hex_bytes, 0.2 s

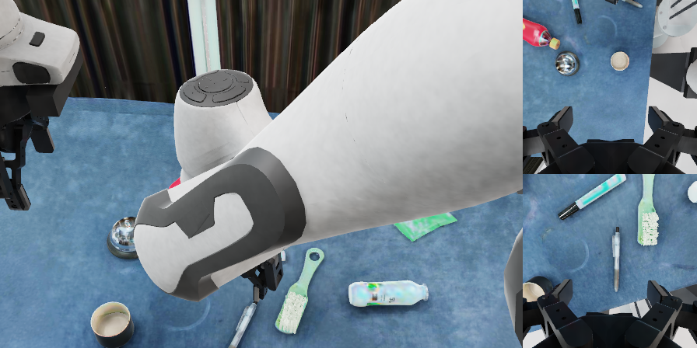R -45 669 428, -1 100 0, 91 1 -41, 85. L -266 501 465, 0 100 -1, -5 -1 -100, 85. Camera 815, 0 73 68, 100 0 0

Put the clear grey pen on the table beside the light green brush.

7FC7F87FD800800800002800800800800800800005
